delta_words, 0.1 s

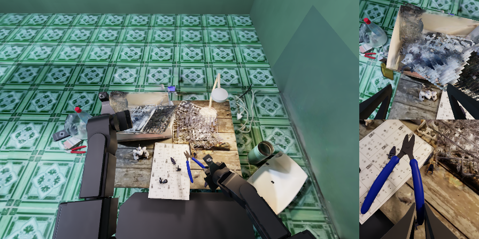R 116 711 162, -39 78 48, 77 -1 64, 12. L -244 544 309, -14 81 56, 97 0 24, 80. Base. Camera 798, 0 86 50, 100 0 0

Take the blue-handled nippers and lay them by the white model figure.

R left 26 up 3 near 4 tipaway 1 ccw 2 close 12 L right 3 down 10 near 16 tipnear 4 ccw 3 tipright 2 close 7 B500500500
